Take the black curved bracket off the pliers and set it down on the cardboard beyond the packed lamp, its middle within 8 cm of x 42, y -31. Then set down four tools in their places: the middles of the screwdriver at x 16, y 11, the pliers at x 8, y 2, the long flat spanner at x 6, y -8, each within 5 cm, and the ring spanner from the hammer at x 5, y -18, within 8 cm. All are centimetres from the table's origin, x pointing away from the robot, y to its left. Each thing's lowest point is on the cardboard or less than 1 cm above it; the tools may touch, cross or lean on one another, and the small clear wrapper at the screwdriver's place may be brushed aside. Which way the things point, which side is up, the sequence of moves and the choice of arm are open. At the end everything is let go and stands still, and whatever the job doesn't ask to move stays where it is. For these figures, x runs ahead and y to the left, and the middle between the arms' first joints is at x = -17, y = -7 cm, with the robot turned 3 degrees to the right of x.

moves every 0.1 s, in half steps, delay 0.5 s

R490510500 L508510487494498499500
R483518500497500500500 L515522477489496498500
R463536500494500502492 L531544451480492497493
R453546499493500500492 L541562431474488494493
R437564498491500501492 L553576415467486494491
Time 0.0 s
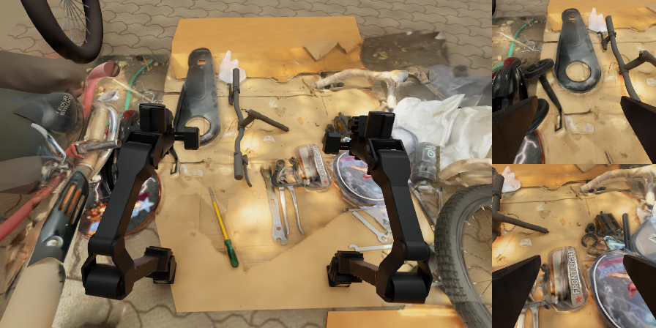C558 R583659375502564577600501497087 L447655377501562579600501498086

R431570500490500500495 L556578410465484493500
R427574501488500501489 L558582406463484492490
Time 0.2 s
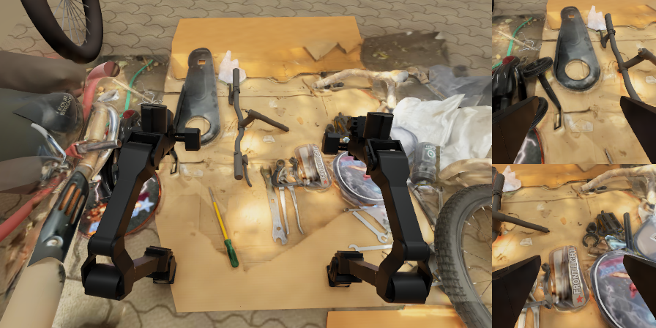C558 R581660375501564577600501497087 L449657375501565576600500499086

R426574499488500501500 L557582408463486492500
R426576499490500503489 L560582408463486492490
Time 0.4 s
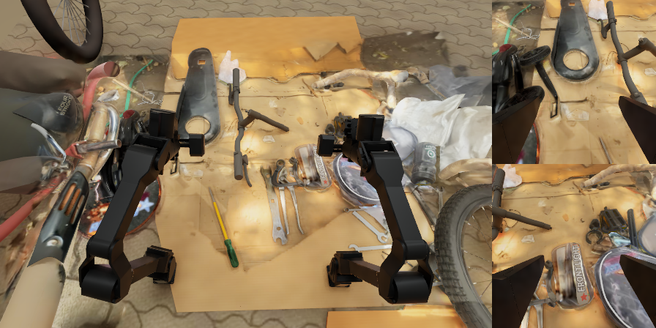C558 R576665374501567575600502497076 L454663368499571570600499502074

R428576500488502501500 L560582408464484494500
R428574500488500501488 L558582406464484494490
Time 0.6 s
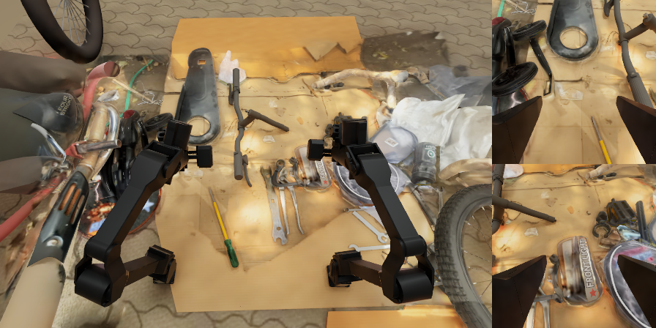C558 R571670374501569573600501497071 L458668361497577564600498506074

R427576498488500501500 L558582406463484492500
R427574498490500503483 L560582408463484492486
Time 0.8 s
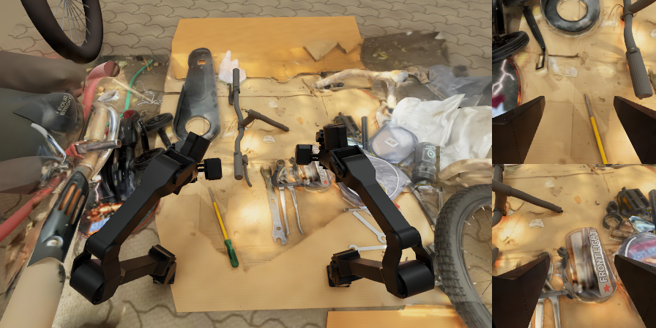C558 R562680374501572569600502497058 L465678349496586550599497513063

R428572500490500503493 L558580406463484492494
R441558500491500501494 L550570419467488494495
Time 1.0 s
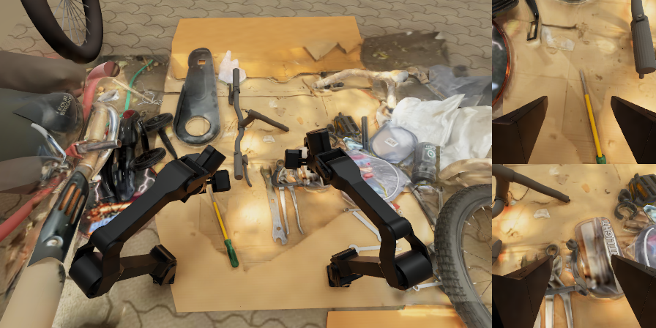C558 R554688374500575566600502497052 L471686340496592539598497519057

R453548499493500500507 L543560432472488495506
R468528501 L528538457483492497500
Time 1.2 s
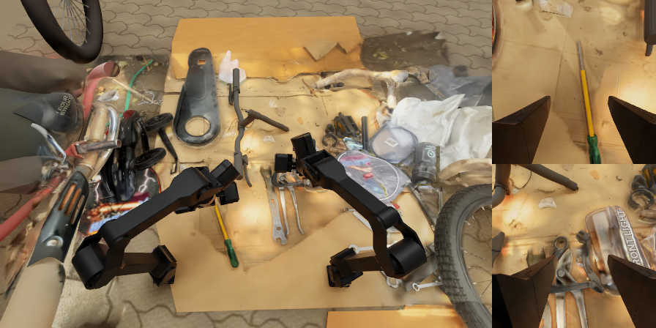C558 R547695374500578563600502497044 L477694331495596527597498525052

R481518501 L516522474490496497500
R492508503 L506508491
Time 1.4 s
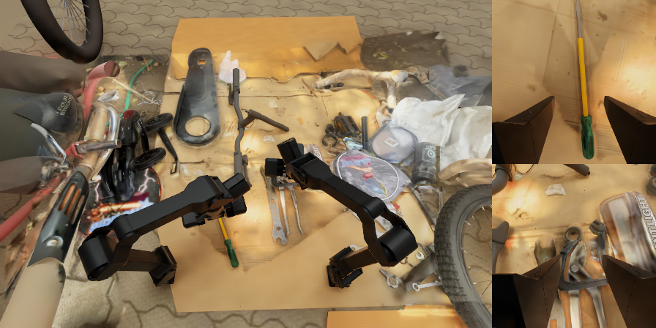C558 R540703373500580560600503497029 L483702322497599514595499530040

L500504497
hold
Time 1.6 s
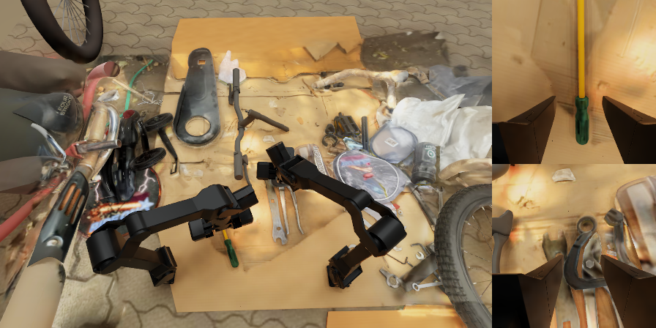C558 R535708373500582557600502497035 L487708315498600504594501534046

hold
hold
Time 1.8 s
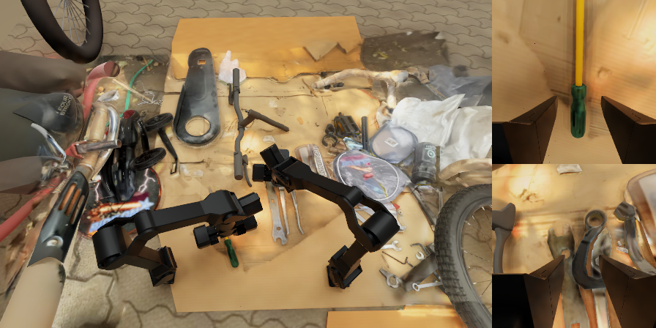C558 R533710373500582557600502497035 L489711312499600501593501536045

R500524503 L502518499
R500548503 L502536496
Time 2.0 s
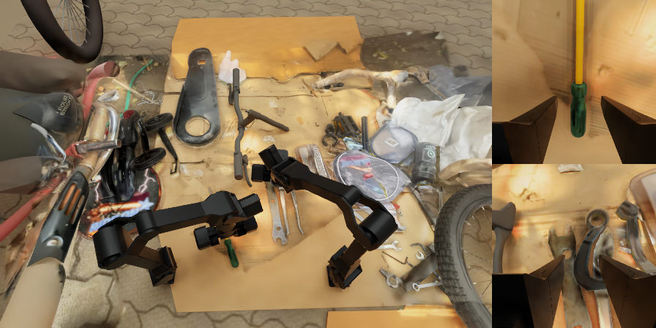C558 R533710373500582557600502497035 L489711312499600500593501535045

R500558503 L502548496
R500552500 L500548497
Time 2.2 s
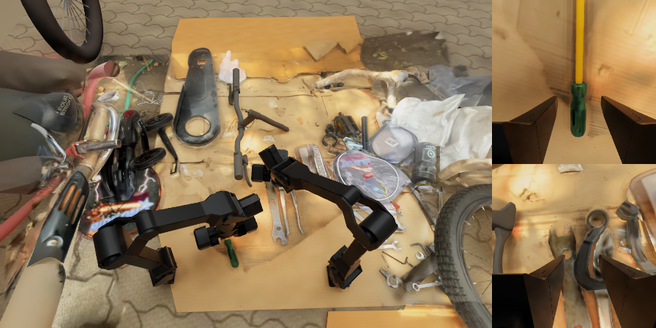C558 R533710373500582557600502497035 L489711312499600500593501536045

R498530501 L502538499
R500518500 L500530500
R500508500500500500473 L501516502
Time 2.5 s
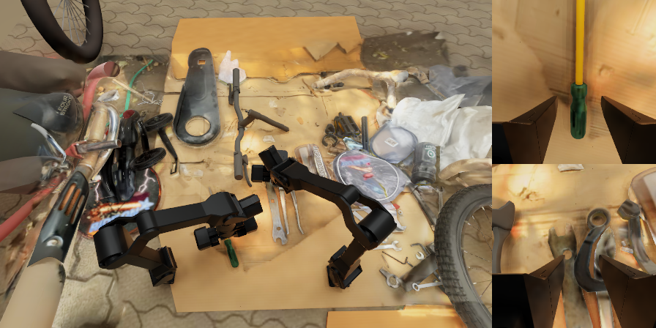C558 R533715374500582557600503497035 L489715311499600500594501535045

R502506499500500500473 L500510500
R500502500500500500478 L500504500500500500463
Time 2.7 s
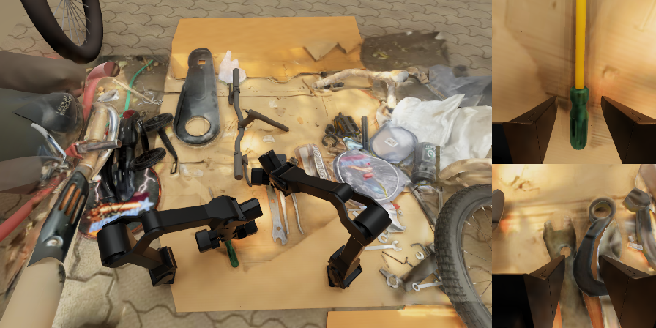C558 R533720374500582557600503496035 L489719311499600500594501535045

R500500500499500498481 L499504498500500500463
R502486499500500500481 L500502500500498500468
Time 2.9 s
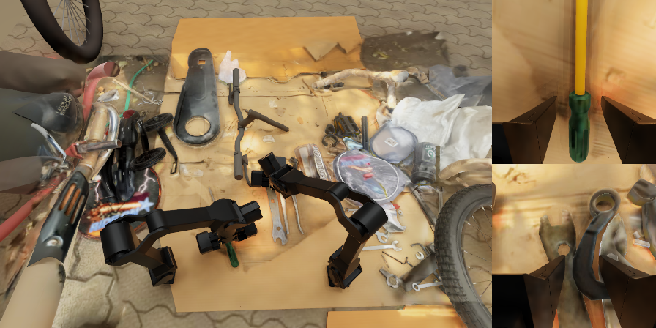C558 R533722374500582557600503496035 L489722311499600500594501535045

R502472499500500500481 L500502500500498500480
R500462500 L500486500500500500480
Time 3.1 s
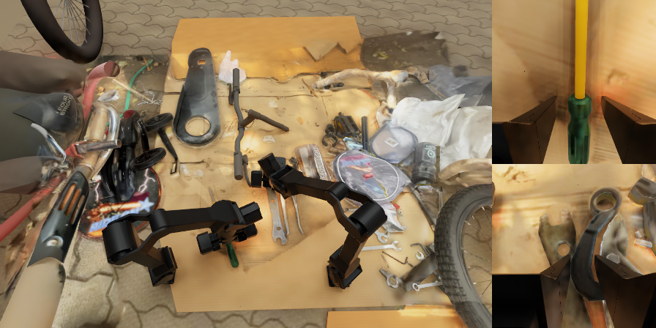C558 R533722374500582558600503497021 L489723311499600500593501535045

R498458501 L500472500500500500480
R500460500 L500464500
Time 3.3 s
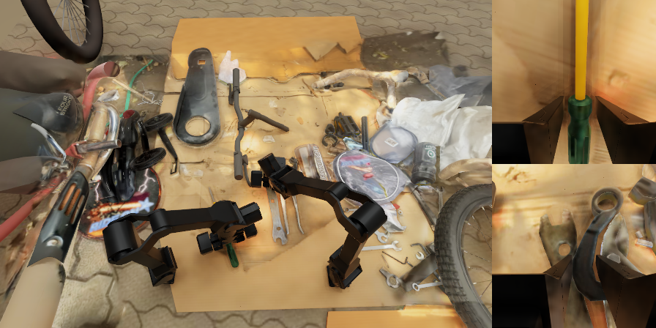C558 R533722374500582557600503497021 L489724311499600500593501535021

R497462500 L500464500
R497476500 L500478500
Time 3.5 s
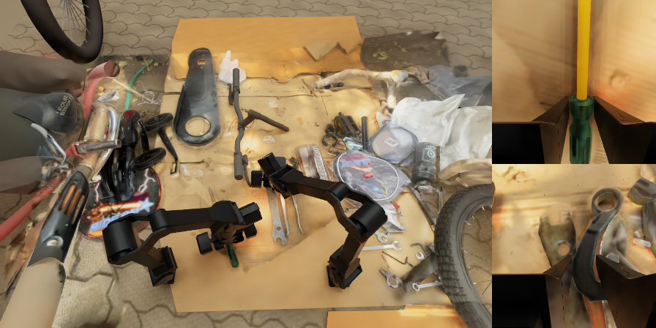C558 R533721374500582557600502496021 L489724311499600500593501536021

R498490501 L501492502
hold
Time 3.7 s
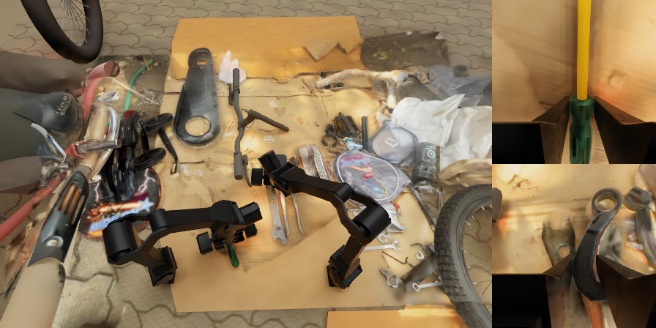C558 R533716374500582557600502496021 L490721311500600500593500536021

hold
hold
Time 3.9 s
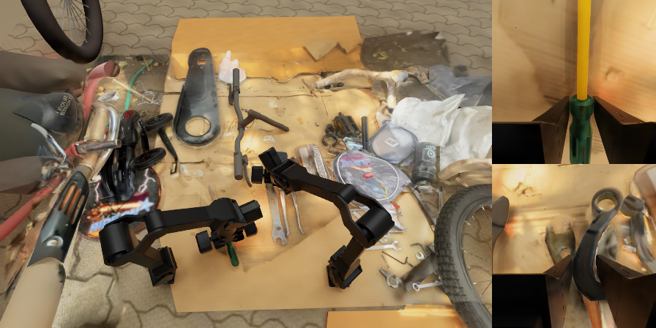C558 R533713374500582557600502496021 L489718311499600500593501536021

R508498519501496502490 L491500511500504500490
R518498539501490502490 L480500524501510502490
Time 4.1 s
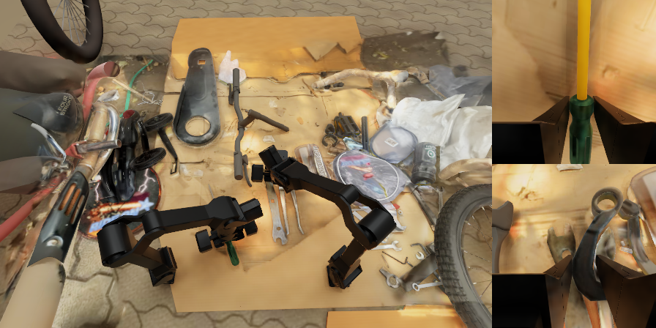C558 R533711374500582557600502496021 L489717311499600500593501536021

R539496578502482503490 L464500546501520502490
R549496605503474505490 L451498562501524502490
R557496621505470506490 L439500576500528500490
R558494626505468506490 L435500581500532500490
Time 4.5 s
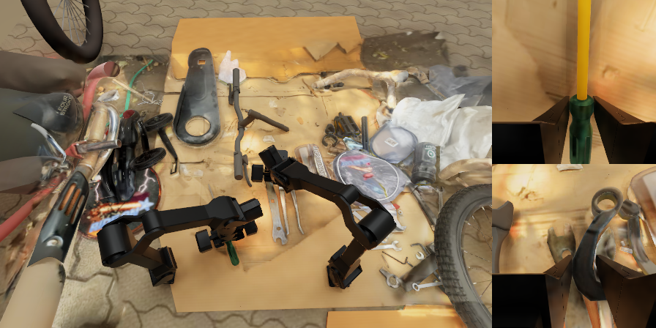C558 R533711374500582557600503497021 L489717311499600500593501536021

R558494626505468506490 L435500584501534502490
R561494626505470506490 L435498584501536502490
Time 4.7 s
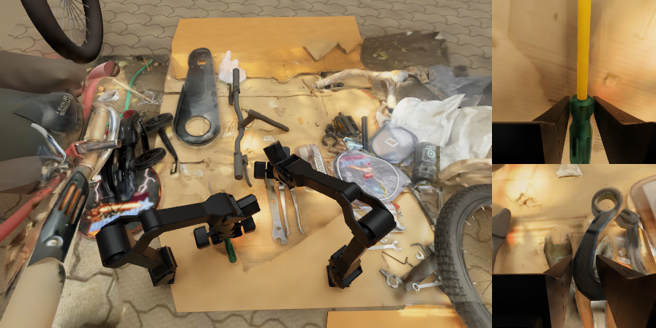C558 R537711381496582557600503502021 L486717315499600500595501530021

R557496621503470508490 L437498577501532502490
R556496615505470506490 L444498572501530502490
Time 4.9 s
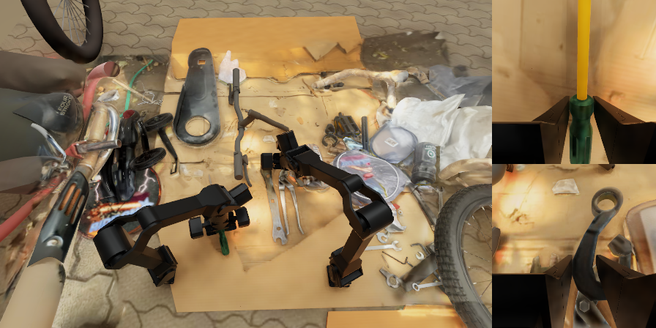C558 R541711391490581558599506510021 L482717321499600500597501523021

R541512584503478505490 L461506552500520500490
R524526554502486503490 L474512536500514500490
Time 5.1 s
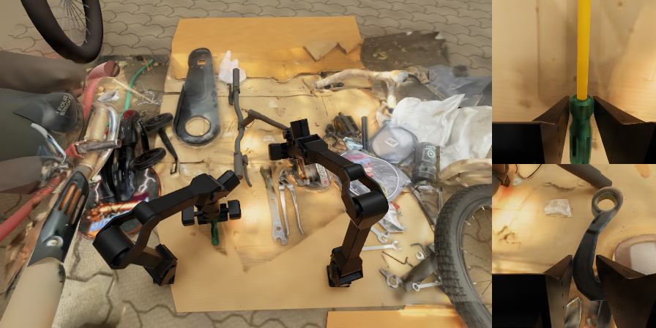C558 R549711407479580557597509523021 L473717331499600499600501509021

R507548524501494502490 L488524514500508500490
R503558510 L495530506
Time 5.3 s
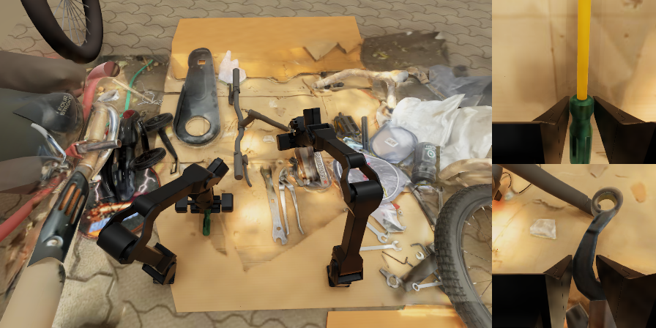C558 R555711419471578555594511533021 L467717340499600500600501497021

R500546503 L499526498
R498526501 L500514500
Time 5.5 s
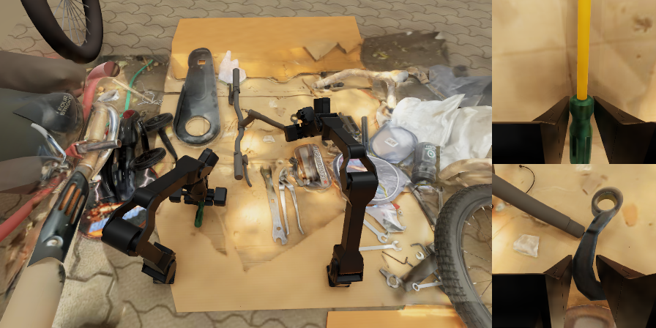C558 R560712429465577554590512541021 L462717346499600500599501489021

R500508500500500500517 L500506500500498500526
R500504500500500500517 L502504499500500500526
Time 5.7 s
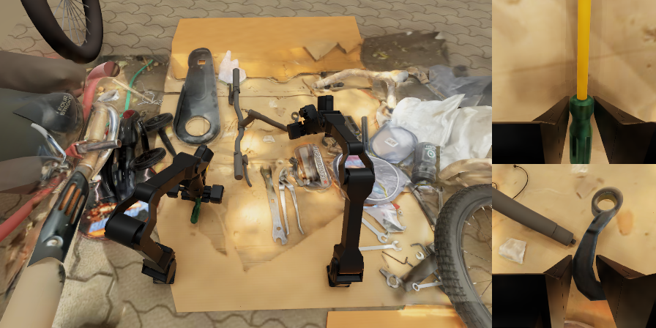C558 R561716431463577553589514543021 L461719348499600500599501486021

R500502500500500500516 L499502498500500500524
hold
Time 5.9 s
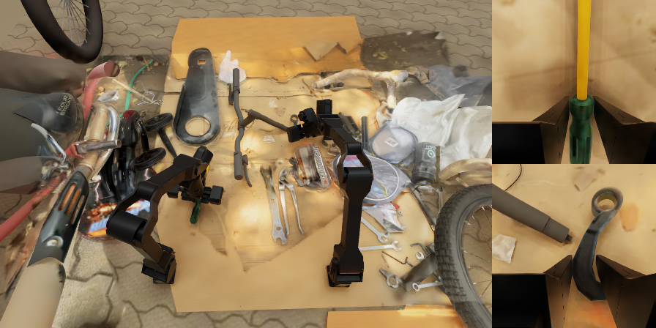C558 R561722431463577553589513543021 L461722348499600500599501486021

hold
hold
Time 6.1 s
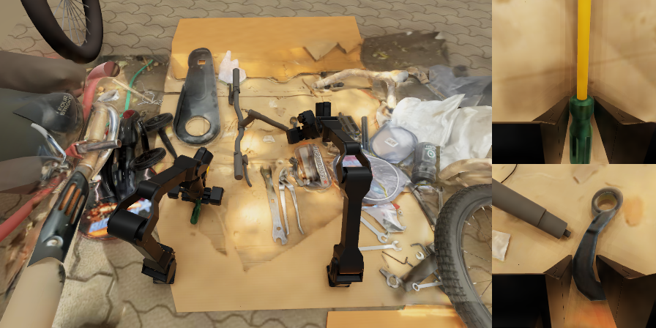C558 R561723432463576553589513543021 L461723348499600500599501486021

hold
R500474500 L500488500
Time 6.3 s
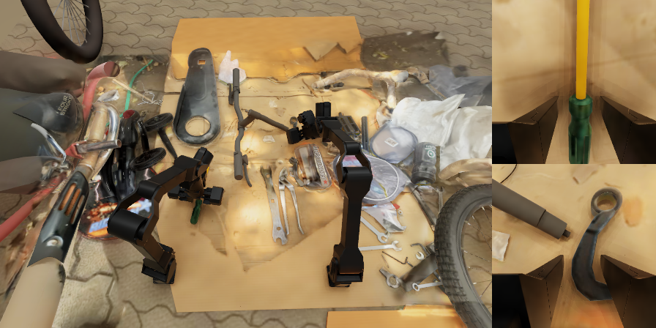C558 R561723432463576553589513543037 L461723348499600500599501487048

R499450498 L500476500
R495432476499502498500 L498456501
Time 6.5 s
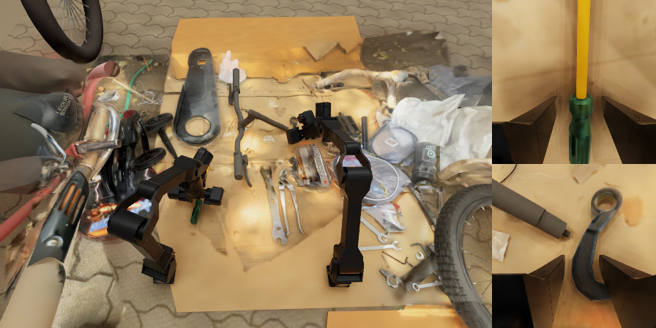C558 R561723432463576553589513543036 L461723348499600500599501487045

R493424456499504498500 L496446498
R487460413495510496500 L481438491504496499500
R484490386494516495500 L468436486510492500500
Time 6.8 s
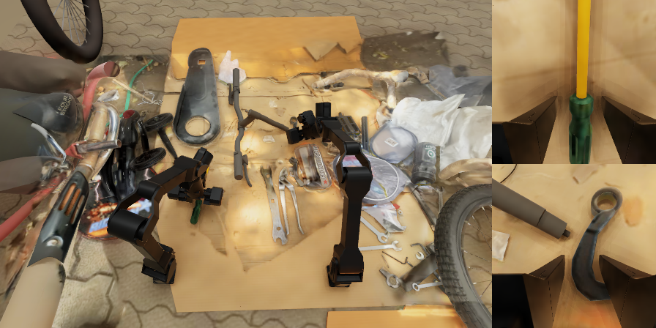C558 R561722431463577553589513543036 L461722348499600500599501487045

R480510369493518493500 L450442482514486500509
R480510369493516493500 L442450478516484498509
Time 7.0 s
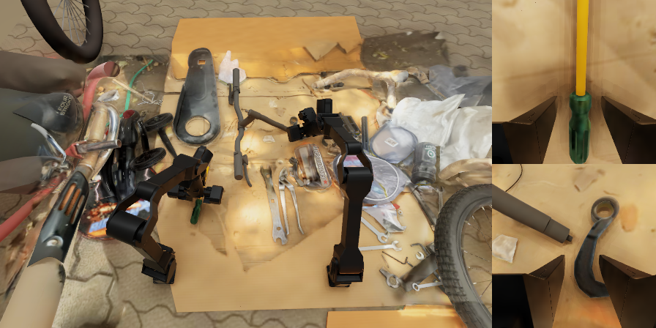C558 R561717431464577553589513543036 L461720348499600501599501487045

R482508368493516493500 L435456475517484500500
R482508368494516492500 L434456473517484500500
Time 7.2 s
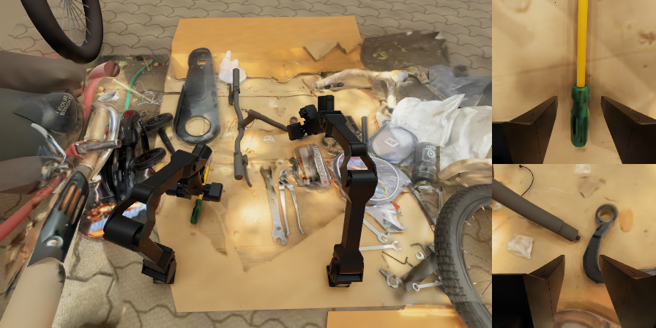C558 R560709423466578553591513540036 L460712347499600501599501488045

R482510368494518492500 L437456474517484500500
R480510366493518493500 L440458474516484498500
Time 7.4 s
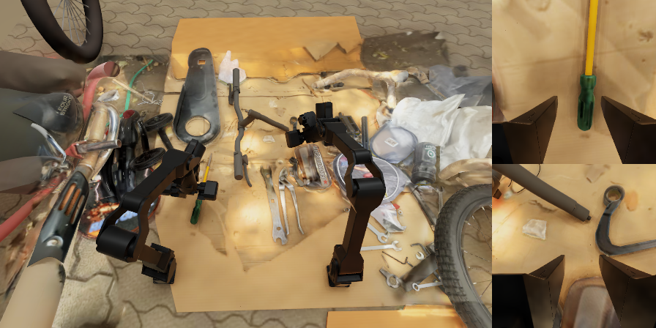C558 R558710409472580553593511534036 L455706345499600506600501492050

R485508380493516493500 L453466479512488499500
R486508392493514493500 L461472484510490500500
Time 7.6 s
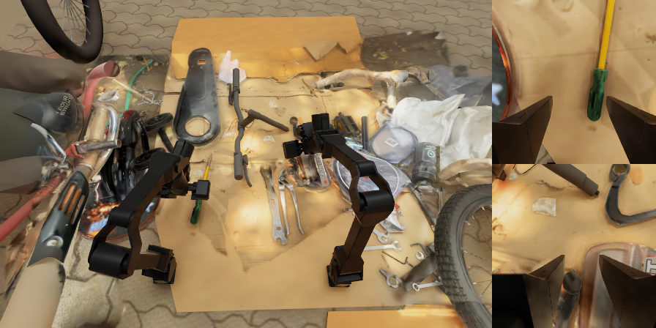C558 R556710396476582552595509529036 L449702343500599512600501499055

R490506428497510495500 L476480490507494500500
R494504457499506498500 L483486493506496498500
